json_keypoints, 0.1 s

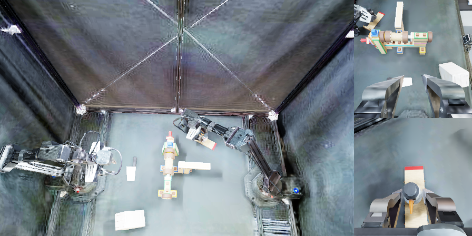R 257 -156 51, -26 -53 -81, -86 50 -5, 34. L 1 254 332, 1 -59 -81, -100 0 -1, 29. Camera -220 6 1246, 44 0 -90, 3 -100 2
{"right": {"points": [287.7, -91.9, 147.3, 279.8, -169.3, 52.1, 233.5, -142.5, 49.2]}, "left": {"points": [0.7, 324.4, 428.8, -23.4, 254.0, 331.5, 26.0, 253.9, 331.9]}}

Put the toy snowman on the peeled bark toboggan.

{"right": {"points": [288.1, -94.1, 129.7, 263.4, -165.7, 36.0, 246.1, -155.7, 35.1]}, "left": {"points": [0.9, 324.2, 428.7, -23.4, 254.0, 331.2, 26.5, 253.9, 331.7]}}
